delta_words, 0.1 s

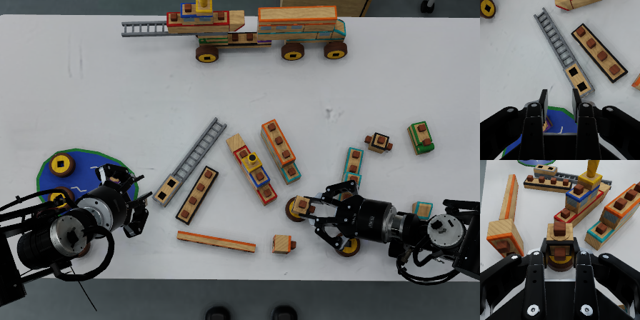R 135 946 155, -82 51 25, 30 0 96, 32. L -186 892 186, 29 83 47, 41 34 -85, 32. Camera 1005, 0 97 26, 100 0 0

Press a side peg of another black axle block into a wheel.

R left 1 down 1 away 1 tipaway 0 close 32 L right 0 open 2
